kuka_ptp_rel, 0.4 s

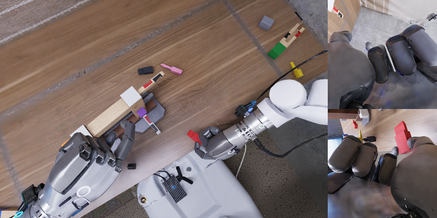R joints -57 -64 -17 -122 -125 40 -51, 361 -121 86, 46 29 -84, 27 -94 -18, 20, tips -20 -149 233, -17 -173 233, -4 -138 138, 19 -142 130, 32 -145 124. L joints 41 70 18 -120 74 -31 36, 476 57 349, 66 -50 -56, 0 -74 67, 32, tips -49 147 229, -47 186 230, -18 138 131, 4 142 127, 22 145 123. Camera 386 2 768, 18 -11 -98, -54 -84 0

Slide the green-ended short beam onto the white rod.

R: PTP_REL {A1 1.14, A2 -1.60, A3 -2.05, A4 -0.06, A5 1.60, A6 -1.43, A7 1.13}
R: GRIP(0.0)
L: PTP_REL {A1 12.45, A2 -2.87, A3 -3.88, A4 7.46, A5 1.04, A6 -4.19, A7 16.26}
